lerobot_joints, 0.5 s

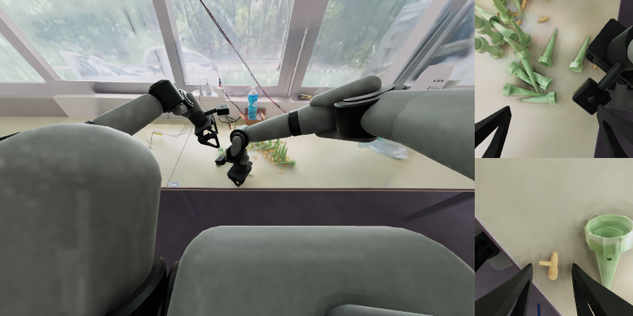R joints -77 4 -93 -79 96 60 13, 404 45 12, 0 0 -100, 88 -48 0, 40. L joints -36 60 -24 -128 11 52 -74, 501 143 171, 9 -46 -88, -98 -18 0, 89. Torso joints 520. Base. Camera 66 57 501, 70 0 -71, 0 -100 0
{"right_j1.pos": -77.4, "right_j2.pos": 4.4, "right_j3.pos": -93.5, "right_j4.pos": -78.6, "right_j5.pos": 96.2, "right_j6.pos": 59.7, "right_j7.pos": 12.8, "right_grip.pos": 44, "left_j1.pos": -36.3, "left_j2.pos": 60.4, "left_j3.pos": -23.7, "left_j4.pos": -127.9, "left_j5.pos": 11.0, "left_j6.pos": 51.6, "left_j7.pos": -73.6, "left_grip.pos": 99, "t1.pos": 520.0, "forward.pos": 0.0, "left.pos": 0.0, "turn_left.pos": 0.0}

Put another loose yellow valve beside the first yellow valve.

{"right_j1.pos": -82.9, "right_j2.pos": 9.0, "right_j3.pos": -94.2, "right_j4.pos": -85.1, "right_j5.pos": 87.0, "right_j6.pos": 59.3, "right_j7.pos": 0.9, "right_grip.pos": 45, "left_j1.pos": -36.3, "left_j2.pos": 60.4, "left_j3.pos": -23.7, "left_j4.pos": -127.9, "left_j5.pos": 11.0, "left_j6.pos": 51.6, "left_j7.pos": -73.6, "left_grip.pos": 99, "t1.pos": 520.0, "forward.pos": 0.0, "left.pos": 0.0, "turn_left.pos": 0.1}
